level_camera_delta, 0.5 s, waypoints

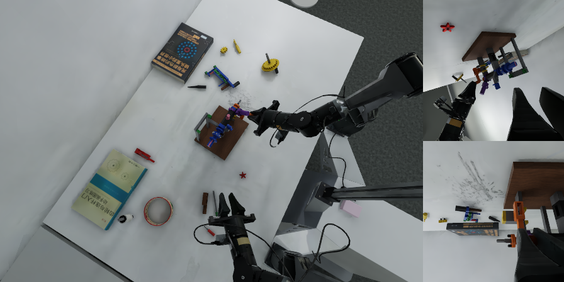R 151 754 296, -59 70 39, -55 1 -84, 12. L 46 697 0, -20 47 86, -93 -36 -2, 26. Camera 876, 0 97 26, 100 0 0

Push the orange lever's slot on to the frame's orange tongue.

R492500506500501501488 L500500500500500500499
